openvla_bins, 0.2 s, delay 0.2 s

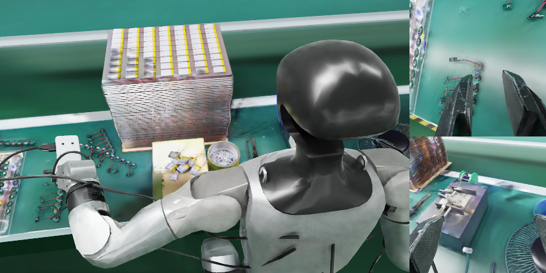R 420 -6 695, -46 -48 75, 88 -34 32, 82. L -342 99 751, -47 12 87, 88 -5 48, 24. Camera 723, 0 -62 -79

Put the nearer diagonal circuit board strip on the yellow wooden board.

128 128 128 128 128 128 255 149 111 144 143 117 81 77
